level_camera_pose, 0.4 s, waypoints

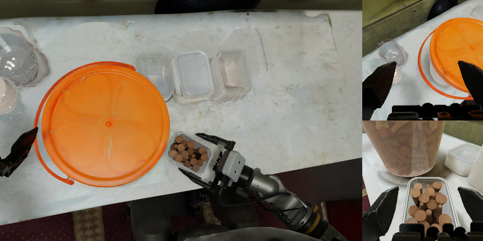R 161 637 46, -83 35 43, 45 -1 89, 81. L -151 425 72, 35 62 71, 90 -2 -43, 82. Camera 704, 21 96 18, 98 -21 0
R540659262417535543545499589081 L462606268535562571590498457082

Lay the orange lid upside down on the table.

R538651269416527547537464586082
